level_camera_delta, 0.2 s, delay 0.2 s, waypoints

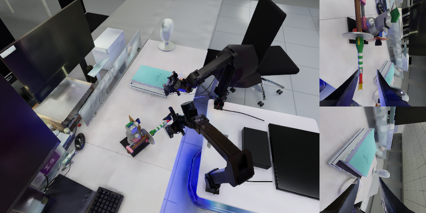R 66 835 871, -57 38 73, -24 -93 29, 44. L 36 824 535, -71 64 29, -44 -74 51, 40. Camera 1023, 0 79 62, 100 0 0

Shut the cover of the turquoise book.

R500500500501501501501 L501503495497499499501
